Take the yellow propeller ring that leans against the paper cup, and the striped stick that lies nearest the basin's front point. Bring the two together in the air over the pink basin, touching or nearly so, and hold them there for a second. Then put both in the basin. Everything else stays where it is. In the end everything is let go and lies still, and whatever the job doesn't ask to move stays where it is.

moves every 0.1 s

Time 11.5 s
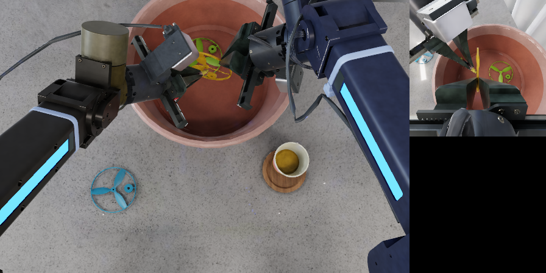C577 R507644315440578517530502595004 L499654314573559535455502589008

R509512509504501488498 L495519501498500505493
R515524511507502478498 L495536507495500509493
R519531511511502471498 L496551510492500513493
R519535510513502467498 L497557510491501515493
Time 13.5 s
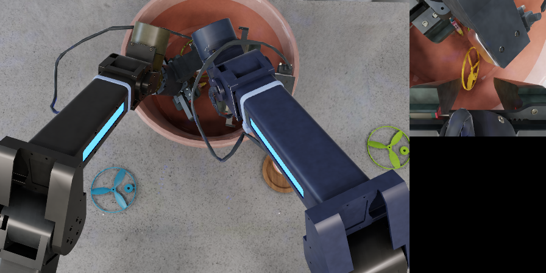C577 R517674322514589543515455588056 L497691323551583522458502591023

L500502498
hold
hold
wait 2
R499495498 L498491500
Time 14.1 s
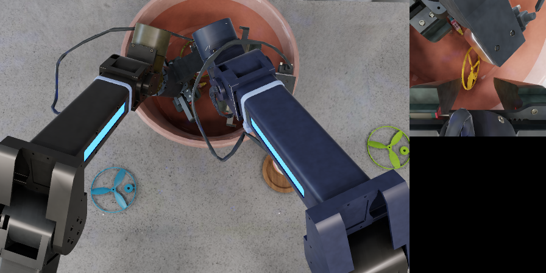C577 R518674322515589543515455588056 L497692322551584521458502591023

R498490496 L497483500
R501478492501502503500 L490466498501497500500
R504470489501504506500 L484452497502494499500
R512468488501506510500 L475447494503490498500
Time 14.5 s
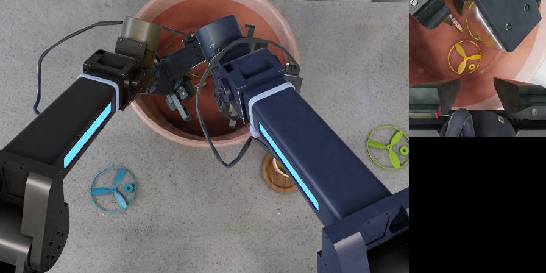C577 R519666319513589543519455587056 L493680319550583524454502589023

R520472486500507512500 L469448492503488498500
R527477485500508513500 L462453490503486498500
R527479485501508514500 L459456489504486498500
R525482486502508514500 L459461489504486498500
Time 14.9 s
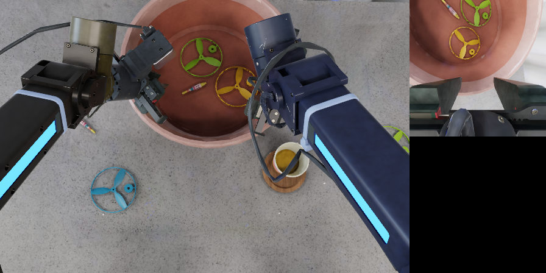C577 R531658313505591542534459585056 L479663314546582534440501580023

R523484487502508514500 L460465489504487498500
R515489491502505511500 L471476493504490498500
R508492494501503508500 L480484496503493499500
R500495497501501505500 L491491499502496499500
